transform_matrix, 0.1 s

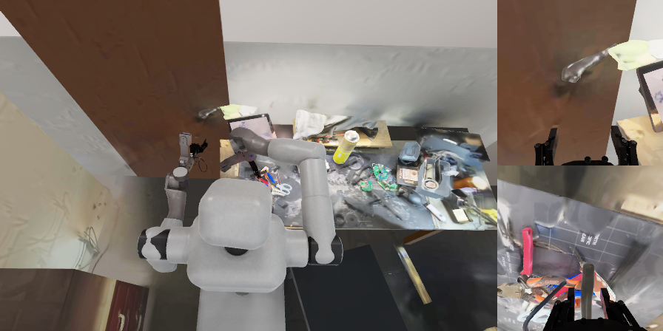R 429 -65 51, -8 -32 -95, 97 20 -15, 33. L 567 236 108, 94 -14 -31, -15 -99 0, 70. Camera -164 -32 1217, 48 1 -88, 3 -100 0
right matrix: -0.239 0.968 -0.079 0.429 0.927 0.203 -0.316 -0.065 -0.290 -0.149 -0.945 0.051; gripper: 0.033
left matrix: 0.303 -0.147 0.942 0.567 -0.044 -0.989 -0.140 0.236 0.952 0.001 -0.306 0.108; gripper: 0.070

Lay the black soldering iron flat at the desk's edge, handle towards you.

right matrix: -0.249 0.965 -0.083 0.428 0.925 0.212 -0.314 -0.065 -0.286 -0.155 -0.946 0.048; gripper: 0.000
